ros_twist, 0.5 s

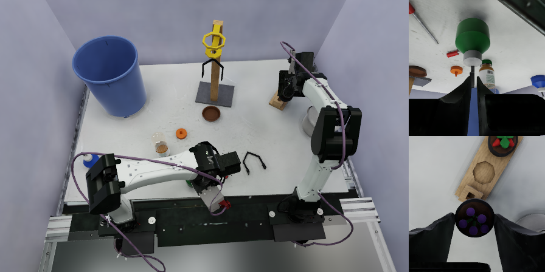R 477 -346 114, 60 -7 -79, -11 -99 0, 57. L 134 59 138, 15 9 -98, -51 86 0, 6. Camera -158 35 957, 47 -2 -88, -5 -100 0

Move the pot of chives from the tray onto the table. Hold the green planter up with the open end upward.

right_twist: {linear: {x: -0.069, y: 0.094, z: -0.004}, angular: {x: 0.00, y: 0.00, z: 0.27}}
right_gripper: {position: 0.016}
left_twist: {linear: {x: 0.000, y: 0.000, z: 0.000}, angular: {x: 0.00, y: 0.00, z: 0.00}}
left_gripper: {position: 0.000}
